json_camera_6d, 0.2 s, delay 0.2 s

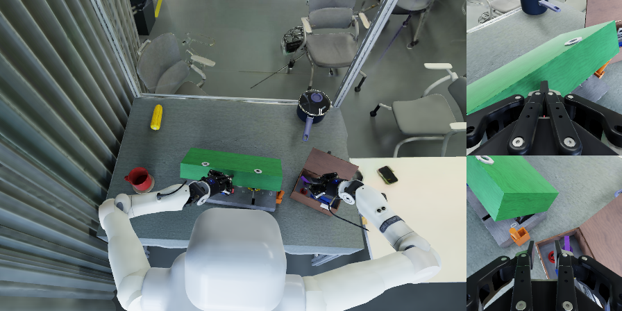R 318 110 1132, -44 -6 90, 74 -60 32, 30. L -10 90 1149, 58 -20 79, 68 66 -34, 0. Camera 1273, 1 -47 -88
{"right": {"position": [0.318, 0.110, 1.132], "rotation": [-0.514, -0.800, -0.309, 0.736, -0.596, 0.320], "gripper": 0.030}, "left": {"position": [-0.010, 0.090, 1.149], "rotation": [0.450, -0.728, -0.518, 0.676, 0.657, -0.335], "gripper": 0.000}}

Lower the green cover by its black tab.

{"right": {"position": [0.318, 0.110, 1.132], "rotation": [-0.515, -0.800, -0.309, 0.735, -0.597, 0.322], "gripper": 0.030}, "left": {"position": [-0.021, 0.179, 1.189], "rotation": [0.459, -0.696, -0.552, 0.619, 0.696, -0.363], "gripper": 0.000}}
